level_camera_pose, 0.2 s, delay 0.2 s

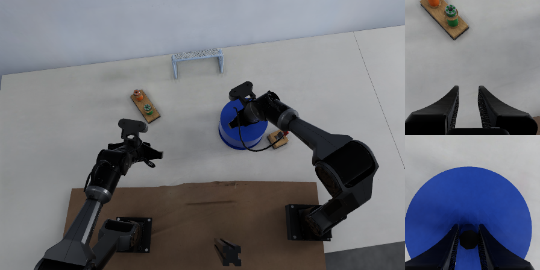R 136 875 369, -15 95 26, 86 0 50, 21. L -201 849 254, 8 90 43, 98 0 -17, 24. Camera 991, -1 95 33, 100 1 0
R534719342485595526586500550021 L450712313508590543598500483024

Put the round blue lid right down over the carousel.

R534721342485595526587500550009 L450712314508590543598500483024
